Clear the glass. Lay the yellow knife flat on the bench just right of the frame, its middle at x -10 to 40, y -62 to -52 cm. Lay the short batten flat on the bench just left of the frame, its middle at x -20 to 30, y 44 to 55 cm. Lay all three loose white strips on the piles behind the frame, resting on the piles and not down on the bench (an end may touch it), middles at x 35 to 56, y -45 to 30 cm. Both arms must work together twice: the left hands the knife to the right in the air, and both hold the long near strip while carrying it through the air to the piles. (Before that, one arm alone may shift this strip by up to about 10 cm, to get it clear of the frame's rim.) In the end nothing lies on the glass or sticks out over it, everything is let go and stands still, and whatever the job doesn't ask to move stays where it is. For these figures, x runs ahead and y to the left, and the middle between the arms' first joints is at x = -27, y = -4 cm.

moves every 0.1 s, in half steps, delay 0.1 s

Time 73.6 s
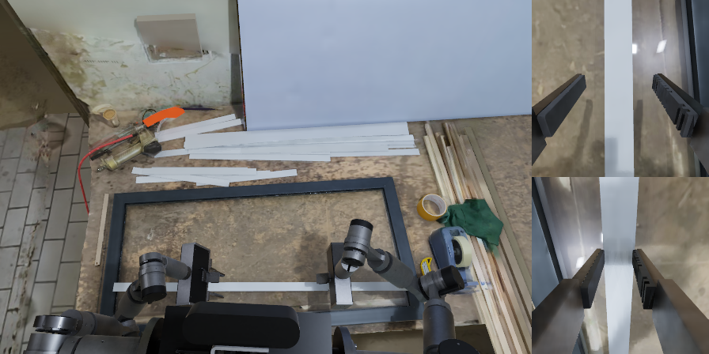C563 R548797311498600500499500600024e605758303 L468794310543590500500500400057e404777282

L500506500
hold
hold
hold
L500500500500500502460
L500500500500500502460
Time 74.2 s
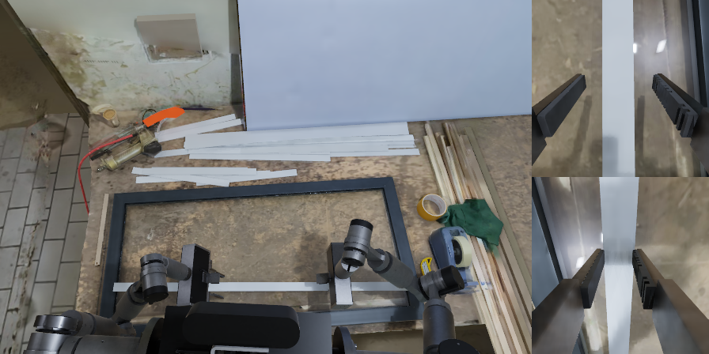C563 R548797311498600500499500600024e605758303 L467796310542591500500500400052e402778280

L500500500500500500460
L500500500500500500467
L500500500500500500478
L500500500500500500478
L500500500500500500478
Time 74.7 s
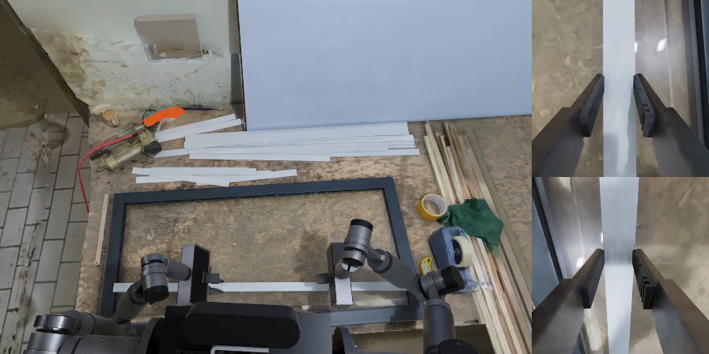C563 R548797311498600500499500600024e605758303 L467796310542591500501500400024e402778280

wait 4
R501498512 L501496512502500500490
R501494524504500500490 L501494524504500500490
R501492528 L501494526506500500490
R501492528504498500490 L501492526e520498503
R501494528506498500490 L501492528504500500490e524498503
R501494526e494502500 L503492526506500500490
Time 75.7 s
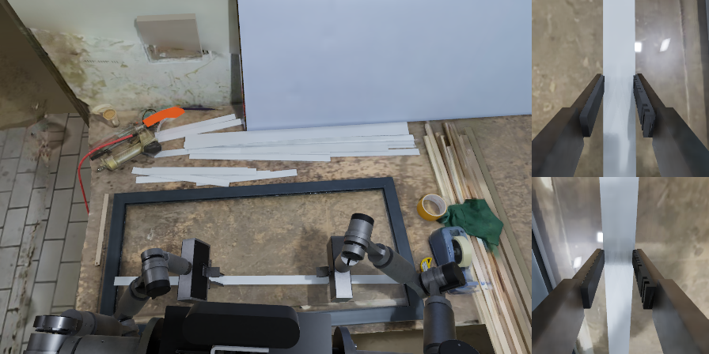C563 R548795317498600503499497600024e605756305 L467795316542591503501503400024e403777282

R501494528504500500490e494504498 L501496526
R501496528504502500490 L501498528504500500490
R503498528506500500490 L501498528506500500490
R503498528 L501498528e510496508
R501498528504498500490 L503496528504500500490e512496507
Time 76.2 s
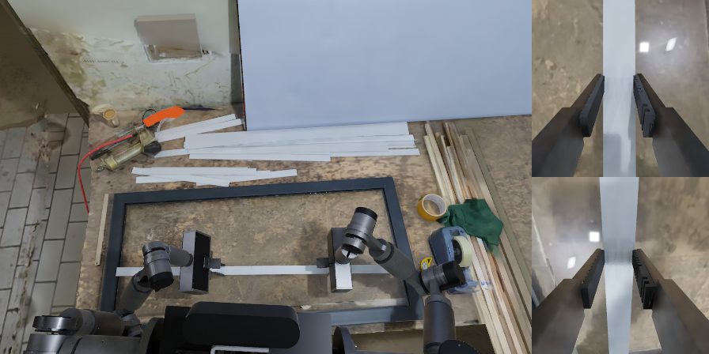C563 R548794324499600507499493600024e605755306 L468794323542590507501507400024e405776285

R501498526504500500490e494506496 L503496524504500500490
R501498526504500500490e492510492 L501498526506500502490
R501500526506500502490 L501500526
R503500528 L501500528506502500490
R501500530504500500490 L503500528
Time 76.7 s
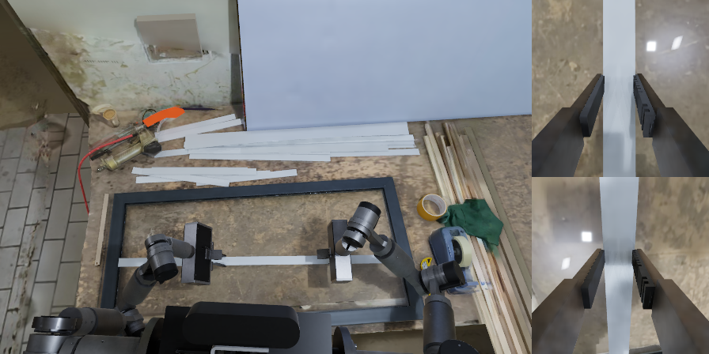C563 R549794331498599512498488599023e604755306 L468793330542590511502511401024e406775288

R501500530506500500490 L503500528506500500490
R501500524e494506496 L503498526
R503500524504500500490e492508494 L503500526504500500490
R503502528504500500490 L503500526
R503500530504500500490 L501500528506500500490
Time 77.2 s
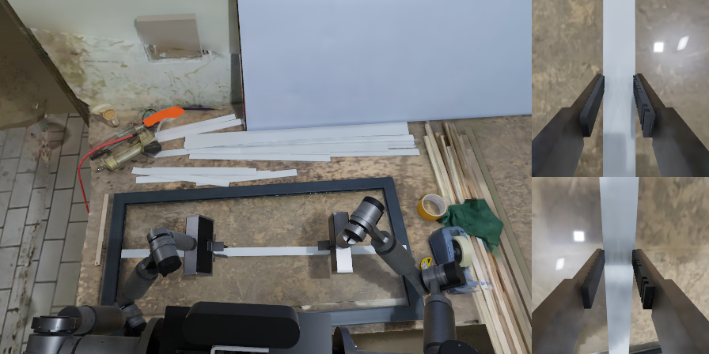C563 R550794339498599516498484599023e604755306 L469793337542590514502515401024e405774291

R503500528506500500490 L503498528506500500490
R503500528 L503500528504502500490
R501500526504500500490e492508496 L501500524504500500490
R501498526504500500490e490510494 L503498524506500500490
R503500526504500500490 L503500526
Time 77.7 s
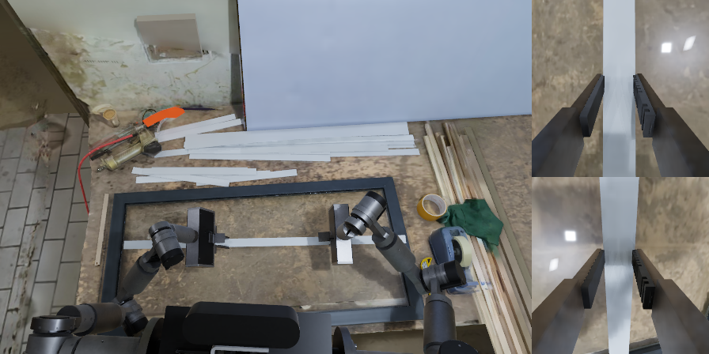C563 R550794346499598520497480598023e605754307 L470793344542589518502519402024e404773293

R503500528506500502490 L503500528504502502490
R503500528 L503500528506502502490
R503500530504500500490 L503500528
R503500526506500500490e490506496 L503500526504500500490
R503500526e490510494 L503498526506500500490
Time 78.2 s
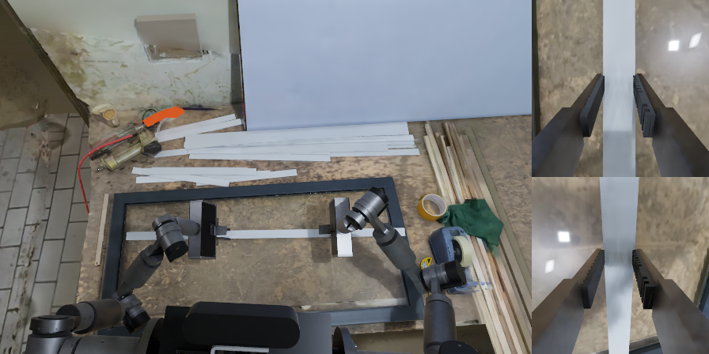C563 R551794353498597524498476597024e604754307 L471793351542588522502523403024e404771296

R505500526504500500490 L503500526
R503500528 L505500528506502502490
R503500528504500500490 L505500528506500500490
R505498530506500500490 L503500528506500500490
R503500526 L503500524
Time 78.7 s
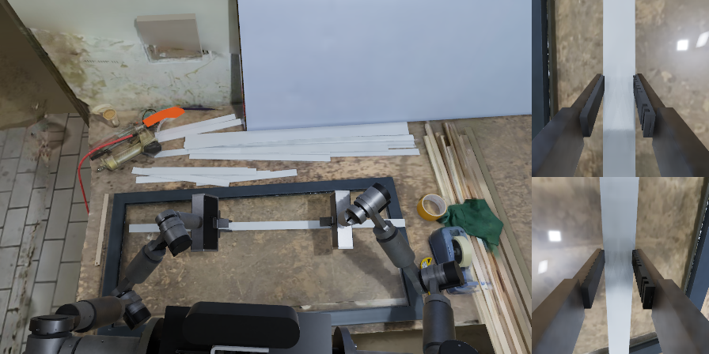C563 R552794360498596527498472596023e603754307 L472793358542587526502527404024e404770299

R503500526504500500490e490508494 L505498526504500500490
R505500528506500500490e490510492 L505498526506502500490
R505500528506500502490 L503500526
R505500528 L505500528504500502490
R505500528504500500490 L505500528506500502490
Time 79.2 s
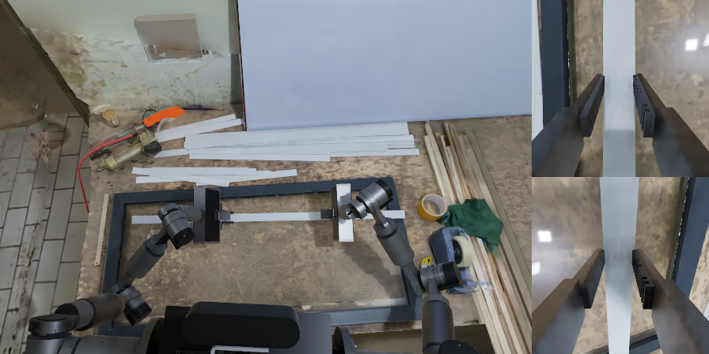C563 R553794368498595532498468595023e602755307 L473793365542586529502531405024e404769301

R503500526504500500490 L505500524
R505500526506500500490e490506496 L505500526504500500490
R505500528e490508496 L505500528506500500490
R505500528504500500490 L505500526
R505500528506500500490 L505500526506502500490
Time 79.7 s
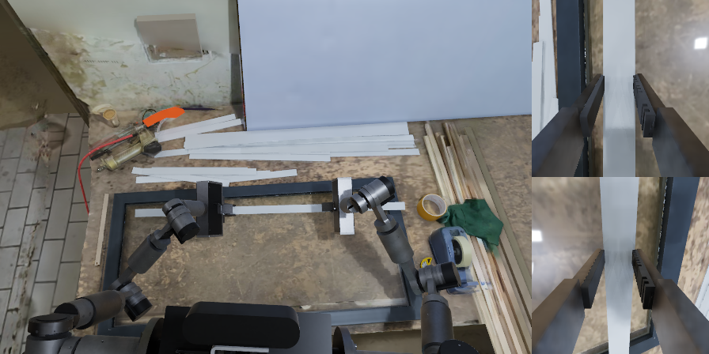C563 R554794375498593535497465593023e602755307 L474794372541585533503535406024e404767303

R507500528 L505498528506502500490
R505500526504500500490 L505500526504500502490
R505498526504500500490 L505498526506500502490
R507498528504500500490e490506496 L507498528
R507500528506500502490e490508494 L507500528504502500490
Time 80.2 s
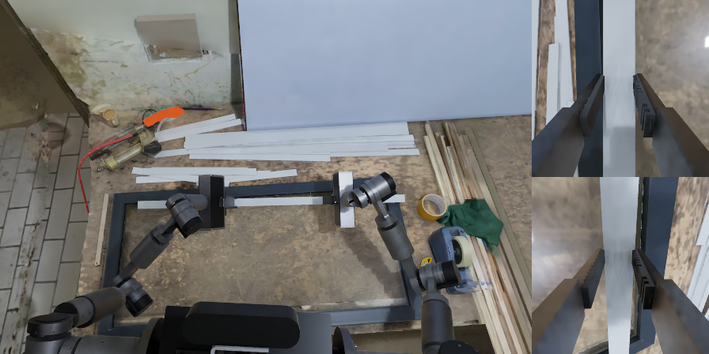C563 R556793382498592539497461592023e602754308 L475794379541583537503539408024e404766306

R507500528 L507500528506502500490
R507500528504500500490 L507500526
R507500526504500500490 L505498524504500502490
R507500526506500500490 L505498526506500502490
R507500528e490504498 L507500526
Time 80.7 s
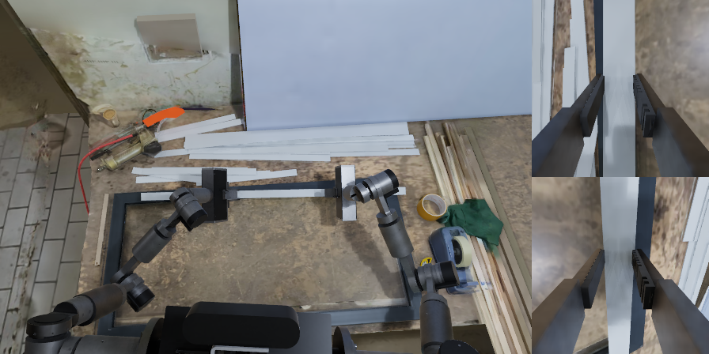C563 R557794389497590543497457590023e600754308 L477793386541582540502543410024e406764308

R507500528504500500490e488504499 L509500528504500500490
R507500528504500500490 L507500528506500500490
R507500528506500500490 L507500526506500500490
R507498526 L507500526
R507498526504500500490 L507500526504502502490
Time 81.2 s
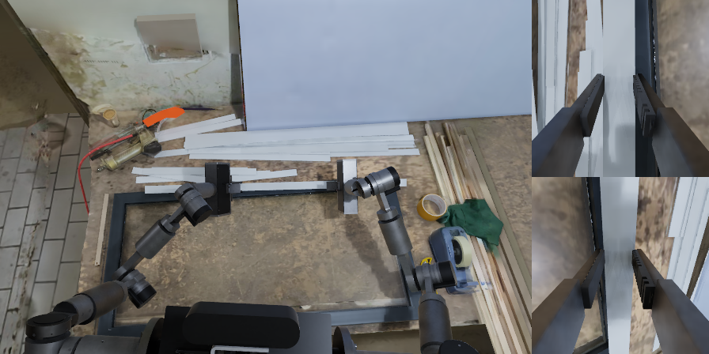C563 R559794396497588547497453588023e599754308 L479794393541580544503547412024e407762310

R509500528504498500490 L507498526506500502490
R509500528506498500490e490504498 L509500528506500500490
R509498528e488504499 L509500528
R509500528504502502490 L507500526504502502490
R509500528506500502490 L507498526506502502490
